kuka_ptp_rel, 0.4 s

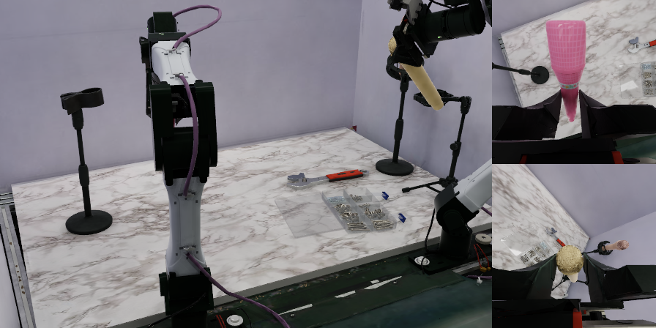R joints 52 50 96 -67 33 -28, 179 -247 427, 92 27 -30, 40 -67 62, 50. L joints -14 82 91 -49 2 5, 362 214 282, 74 -22 -64, -32 -95 -5, 34. Camera -772 567 671, 83 -40 -39, -43 -90 0

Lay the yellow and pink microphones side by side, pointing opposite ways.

R: PTP_REL {A1 7.79, A2 1.11, A3 -3.10, A4 -2.80, A5 -0.16, A6 -0.71}
R: GRIP(8.3)
L: PTP_REL {A1 -4.76, A2 3.90, A3 -3.15, A4 -2.78, A5 -0.28, A6 -0.48}
L: GRIP(0.0)
